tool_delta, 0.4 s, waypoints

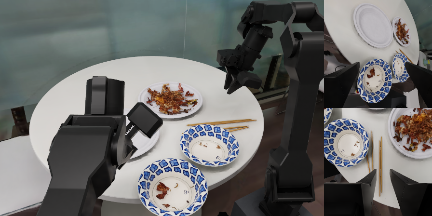R 212 413 674, -33 94 -4, -13 0 99, 25. L -73 384 379, 7 70 71, 66 -57 50, 86. Camera 558, 0 59 81, 100 0 0

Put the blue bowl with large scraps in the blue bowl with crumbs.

R500500500500500500501 L378455525492469457500
